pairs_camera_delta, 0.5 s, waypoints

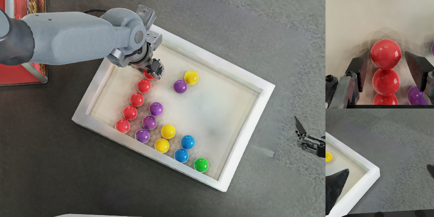R 340 6 963, -18 -67 72, 97 -23 4, 101. L -32 -94 1182, 18 22 96, 88 40 -26, 50. Camera 1188, 0 -19 -98

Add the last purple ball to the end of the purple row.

L: position x=-1 y=-12 z=-51 rotation rx=+0.4 ry=-1.9 rz=-1.7 grip=+1
